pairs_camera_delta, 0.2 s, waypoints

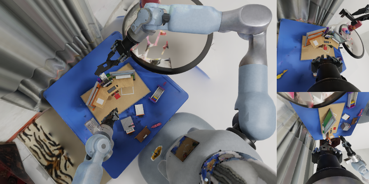R -130 -135 1008, -62 52 59, 53 83 -17, 36. L -119 90 1121, 14 -42 90, 78 -51 -36, 16. Camera 1304, 0 -15 -99

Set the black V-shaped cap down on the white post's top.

R: position x=-13 y=+24 z=+23 rotation rx=+2.8 ry=+0.7 rz=-3.3 grip=-36 | L: position x=+0 y=+0 z=+0 rotation rx=+0.0 ry=+0.0 rz=+0.0
